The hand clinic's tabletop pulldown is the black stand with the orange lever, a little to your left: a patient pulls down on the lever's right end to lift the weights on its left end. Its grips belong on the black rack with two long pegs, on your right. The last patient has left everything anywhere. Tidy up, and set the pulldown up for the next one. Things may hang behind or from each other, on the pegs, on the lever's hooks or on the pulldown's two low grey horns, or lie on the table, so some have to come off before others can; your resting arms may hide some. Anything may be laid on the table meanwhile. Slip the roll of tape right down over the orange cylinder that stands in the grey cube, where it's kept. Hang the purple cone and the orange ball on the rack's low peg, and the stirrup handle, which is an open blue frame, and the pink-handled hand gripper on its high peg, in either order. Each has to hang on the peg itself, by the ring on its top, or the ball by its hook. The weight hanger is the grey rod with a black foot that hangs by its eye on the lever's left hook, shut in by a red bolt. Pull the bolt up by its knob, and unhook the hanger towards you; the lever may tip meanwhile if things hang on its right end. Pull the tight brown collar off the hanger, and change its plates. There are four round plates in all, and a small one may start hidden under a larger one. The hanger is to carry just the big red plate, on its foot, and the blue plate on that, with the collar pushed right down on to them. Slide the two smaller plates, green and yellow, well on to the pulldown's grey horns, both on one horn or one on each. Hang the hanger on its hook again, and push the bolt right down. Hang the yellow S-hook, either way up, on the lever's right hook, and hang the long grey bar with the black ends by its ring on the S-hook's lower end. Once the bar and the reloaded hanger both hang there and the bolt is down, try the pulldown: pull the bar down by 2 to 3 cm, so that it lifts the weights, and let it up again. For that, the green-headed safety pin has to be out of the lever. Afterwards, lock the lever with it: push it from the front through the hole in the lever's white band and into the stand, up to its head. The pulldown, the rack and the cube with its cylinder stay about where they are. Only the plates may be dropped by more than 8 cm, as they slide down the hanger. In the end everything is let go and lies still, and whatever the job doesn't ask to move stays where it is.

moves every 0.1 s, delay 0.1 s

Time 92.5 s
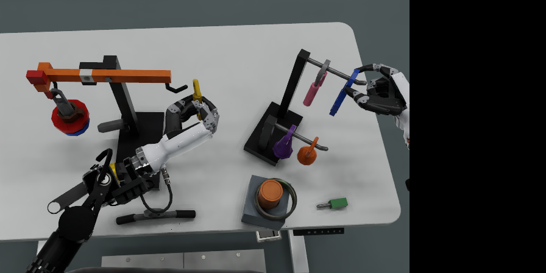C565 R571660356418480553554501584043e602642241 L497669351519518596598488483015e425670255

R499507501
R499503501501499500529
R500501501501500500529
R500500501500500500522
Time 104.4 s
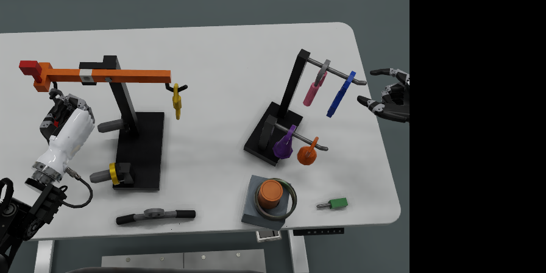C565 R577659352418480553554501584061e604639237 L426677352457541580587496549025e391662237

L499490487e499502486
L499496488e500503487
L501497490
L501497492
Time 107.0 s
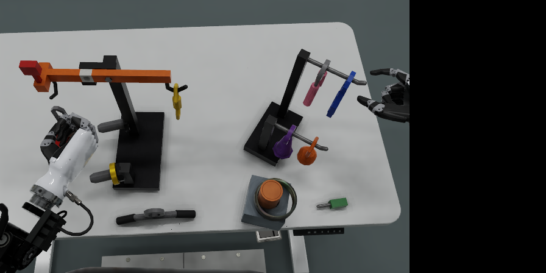C565 R577659352418480553554501584061e604639237 L433675339460541582589497545024e389662228

L530496487501505499490
L531496490501505499490
L534497492501506499490
L537496493501507499490
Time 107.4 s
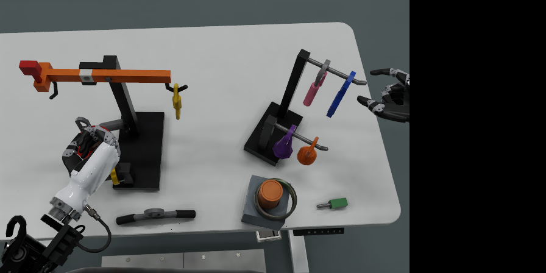C565 R577659352418480553554501584061e604639237 L446675334467542585593497537024e391664227

L521494497502504499490e510508501
L522495497502504499490e512509501
L530499495501505500490
L539500493500507499490
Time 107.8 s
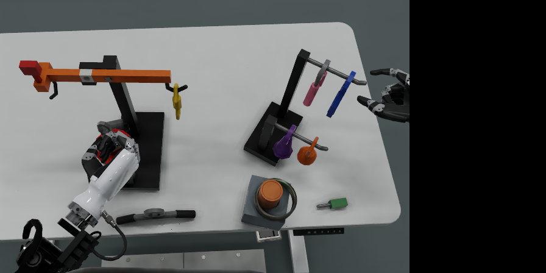C565 R577659352418480553554501584061e604639237 L457676331473541587595497530024e395666229

L522496498501504499490
L521500499502504499490
L528505498502505500490
L536506496501507499490
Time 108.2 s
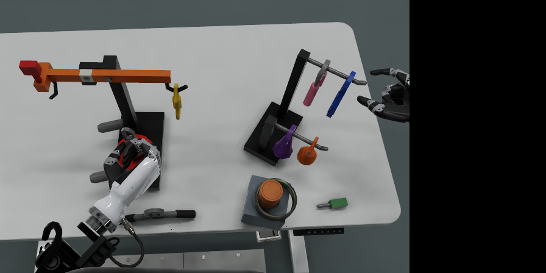C565 R577659352418480553554501584061e604639237 L466677329478541589597497525024e399668230

L534507499501506499490
L534510499501506499490
L533511499501506499490
L532512500501506499490
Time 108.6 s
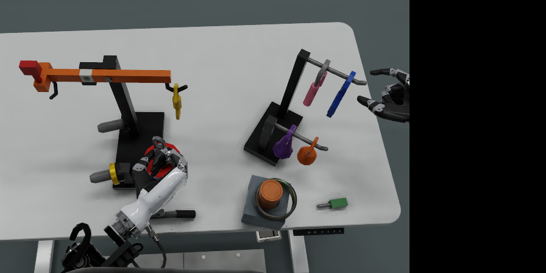C565 R577659352418480553554501584062e604639237 L481683327487542590599497515024e406671234

L532513500501506499490
L532512500501506499490
L526518500502505499490
L518521500502503499490
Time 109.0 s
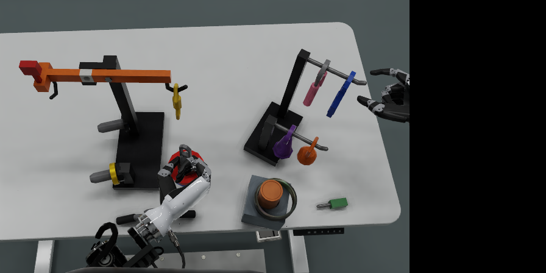C565 R577659352418480553554501584062e604639237 L491690327494541591600496509024e411673237

L511517500e505499510
L507513501e502498510
L501511503
L500512502
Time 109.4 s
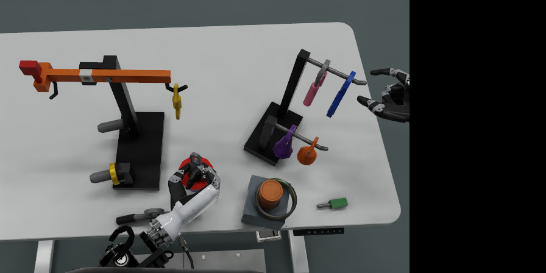C565 R577659352418480553554501584062e604639237 L495698326495541591600496507024e414673240

L502510500
L503505500
L502504500e498497508
L502503500e497497510
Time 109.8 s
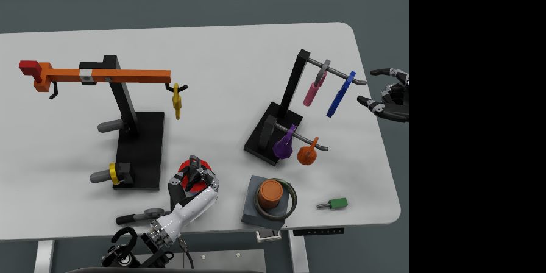C565 R577659352418480553554501584062e604639237 L495702326495541591600496507024e415674240

L499502503
L500500503
L502501501
L502501501
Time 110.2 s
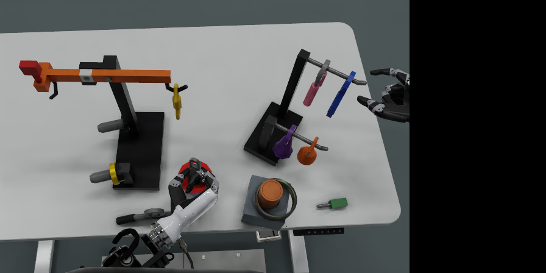C565 R577659352418480553554501584062e604639237 L495705326495541591600496507024e415673242

L502502500
L502501500e498497508
L502499500501501499526e498497508
L500497503501501500526
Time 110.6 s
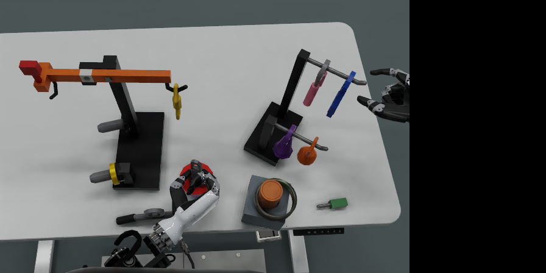C565 R577659352418480553554501584062e604639237 L495706326496541591600496507024e415673243

L500498502500500500517
L500499500500500500506
hold
hold
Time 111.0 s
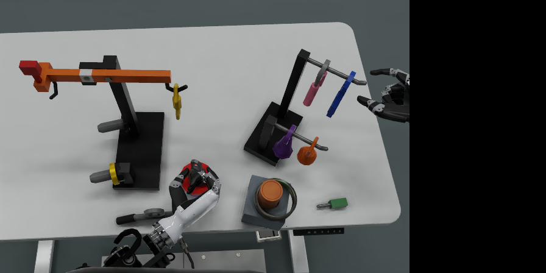C565 R577659352418480553554501584062e604638236 L495705326496540591600496506039e414672244

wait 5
R505500488502499501495 L501501490
R511501475503498501495 L502502479
R497506461504495498500 L500498475506504509500
R479506453506492495500 L497491477513507517500
R457508459505489492500 L492482486520511524500
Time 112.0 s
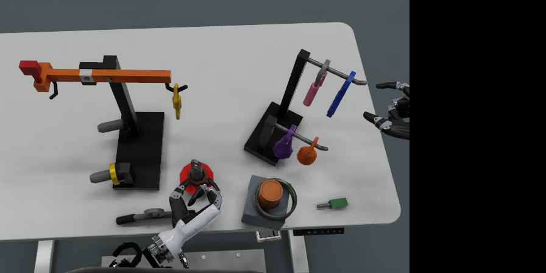C565 R575659338414478545548493588062e605634230 L495703318497531595600507501039e409670243

R445509468503489489500 L490477493524514529500
R437509477502488489500 L486475499526516531505
R436512482500488488500 L487475499526517531505
R436514487499488487500 L486475499526517531505
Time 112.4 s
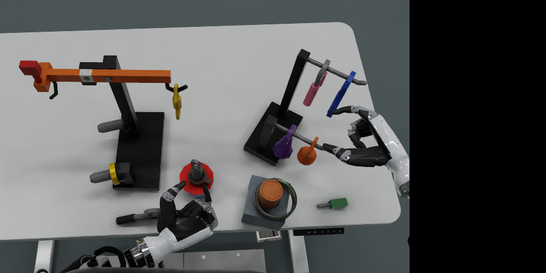C565 R552664329405493530531484594062e606632228 L492694315514496599587548489041e398661250

R435515490499487487500 L486475500526518530500
R437519493499487486500 L486477501527518530500
R437522494498486486500 L485478502527518530500e478460513
R440528496497485485500 L485479503528517529505e482462509
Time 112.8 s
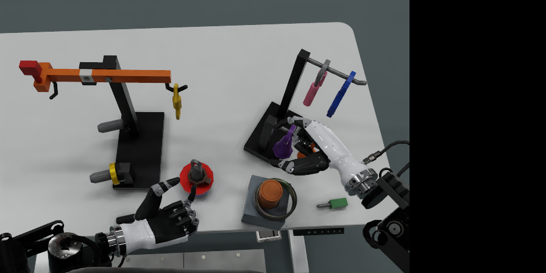C565 R527674326402516512509483598062e603640238 L487685314547473584557582495042e388645258

R442532498497484484500 L484482504528516528500
R448539500496484484500 L485486505528516528505
R452544501495484484500 L485487507530516528500
R463543502496486485500 L485491509530516528500
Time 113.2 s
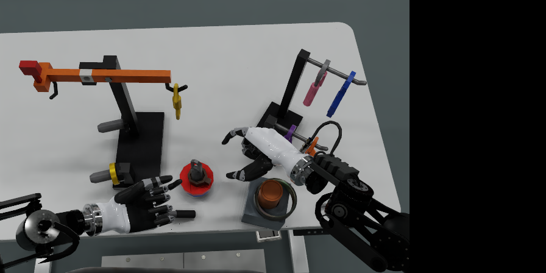C565 R509688326407537491486489599062e595650252 L483679315573467559527594519044e383633261

R471539501497488488500 L485495511530515527500
R482529501497492492500 L485499514530515527505
R488519500498495495500 L486503514529516527505
R495508501499498497500 L487506516529516527500e504486508
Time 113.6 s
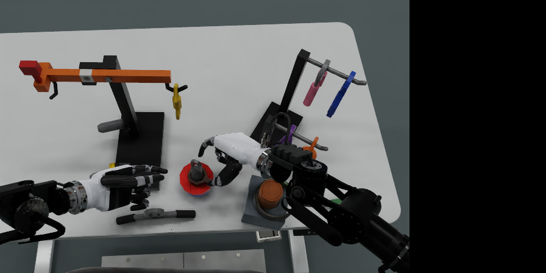C565 R499703327417551476471498596062e585655263 L477679318596484523499580560046e383621265

R497502499 L487509517529516527500e506489508
L488513517528516526500
L490514517528517526500
L492513517528517523500
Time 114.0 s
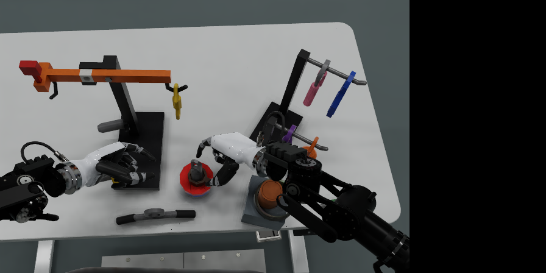C565 R499703327418551475470499596062e584656265 L472684324598518498493545589046e386617268

L493513515528516521500
L495510511520511515500
L499505507513506509500
L500502505507503504500e501504501
